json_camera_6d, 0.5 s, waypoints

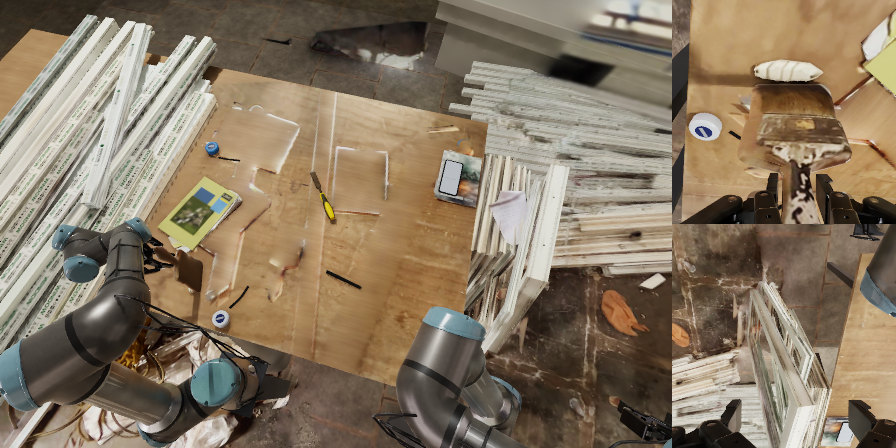R 641 390 741, 12 -5 99, -97 -23 11, 88. L -568 124 1212, 63 28 72, -8 -90 42, 35. Camera 1358, 0 -43 -90
{"right": {"position": [0.641, 0.390, 0.741], "rotation": [-0.223, 0.972, 0.073, -0.967, -0.230, 0.106], "gripper": 0.088}, "left": {"position": [-0.568, 0.124, 1.212], "rotation": [-0.769, 0.327, 0.549, -0.082, -0.903, 0.422], "gripper": 0.035}}

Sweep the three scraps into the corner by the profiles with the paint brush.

{"right": {"position": [0.641, 0.390, 0.741], "rotation": [-0.224, 0.972, 0.072, -0.967, -0.231, 0.105], "gripper": 0.088}, "left": {"position": [-0.611, 0.128, 1.211], "rotation": [-0.768, 0.270, 0.580, 0.002, -0.906, 0.424], "gripper": 0.000}}
